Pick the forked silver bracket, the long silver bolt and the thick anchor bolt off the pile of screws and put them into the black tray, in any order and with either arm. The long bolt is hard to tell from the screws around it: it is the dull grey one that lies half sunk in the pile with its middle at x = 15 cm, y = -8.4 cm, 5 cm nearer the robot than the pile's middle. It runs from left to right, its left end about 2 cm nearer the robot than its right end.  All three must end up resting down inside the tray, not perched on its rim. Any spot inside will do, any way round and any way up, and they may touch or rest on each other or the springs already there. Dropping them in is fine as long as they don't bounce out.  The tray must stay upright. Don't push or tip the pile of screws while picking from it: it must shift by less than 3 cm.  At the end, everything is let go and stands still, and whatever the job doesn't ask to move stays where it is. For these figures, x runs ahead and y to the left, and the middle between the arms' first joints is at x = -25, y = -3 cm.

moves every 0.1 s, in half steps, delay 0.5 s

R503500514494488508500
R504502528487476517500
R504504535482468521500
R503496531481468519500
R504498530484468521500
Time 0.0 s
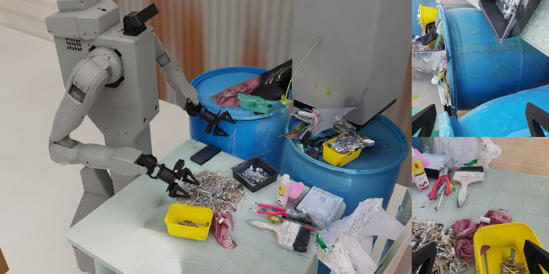C534 R491786571588535467466498406089e343776630 L534789690587537468465593513089e437748802

R507496531484468521500
R506496530481470519500
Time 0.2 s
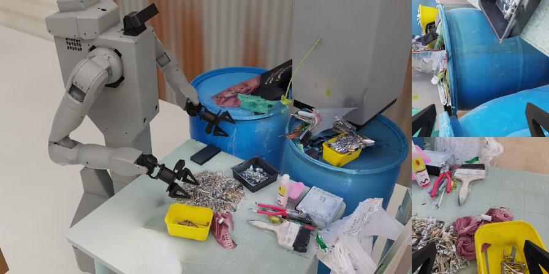C534 R491787574588539472472495404089e342776626 L534789690587537468465593513089e437748802

R506496530481470519500
R507500531483468519490
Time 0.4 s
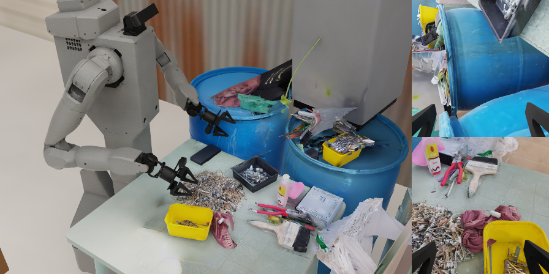C534 R491787577588544479483487402089e340775618 L534789690587537468465593513089e437748802

R508498529481468519490
R509498524481470519488
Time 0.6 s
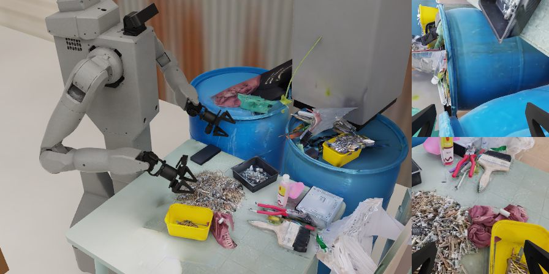C534 R492788581586549487495482402089e339774608 L534789690587537468465593513089e437748802

R509498524481470519494
R509500524481470517491
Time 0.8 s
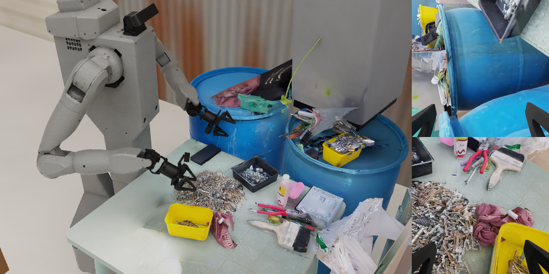C534 R492788585584555493507477403089e340773599 L534789690587537468465593513089e437748802

R509502524481470517494
R510504522483470519491
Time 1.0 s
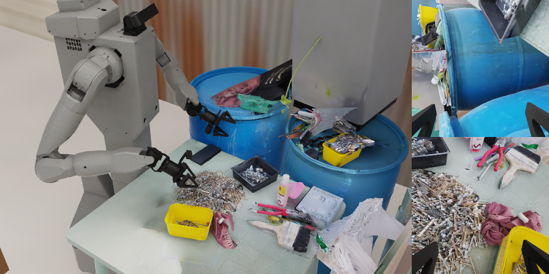C534 R493789588580560500520473406079e342771589 L534789690587537468465593513089e437748802

R511504519483470519494
R514504514481470517491e569474426
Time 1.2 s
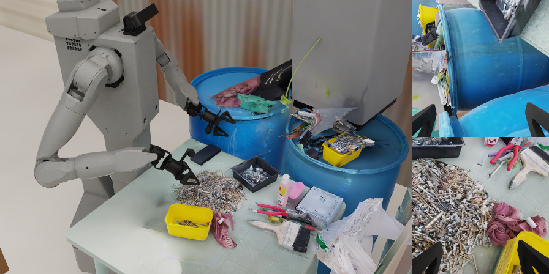C534 R493789592575566505532470410073e346769579 L534789690587537468465593513089e437748802

R512506515481470517494e573476436
R514506516483472517490
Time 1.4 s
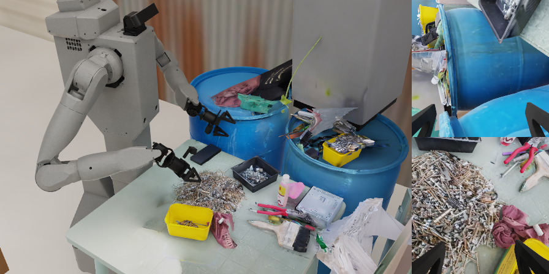C534 R493790596570571509544468416067e350767570 L534789690587537468465593513089e437748802

R514508521483470517494
R515508518481468517491
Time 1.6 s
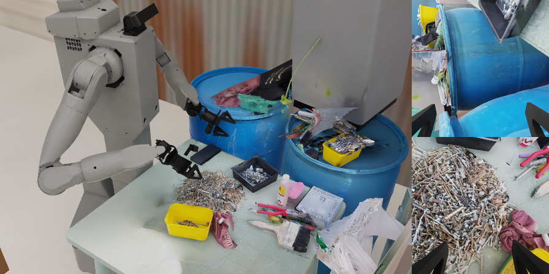C534 R493791600563576514555468423062e356764562 L534789690587537468465593513089e437748802

R517510517478466521494e595476456
R516514520478464523490e601480466
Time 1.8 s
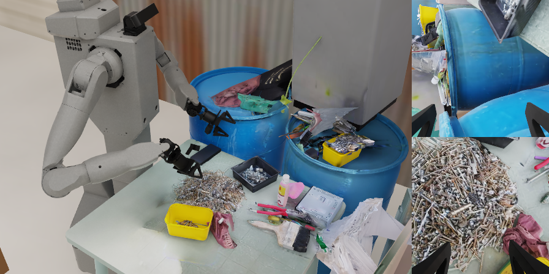C534 R494792602556581515565467432056e363762555 L534789690587537468465593513089e437748802

R517516524476462523494e605482473
R518518526476460523492e608484481
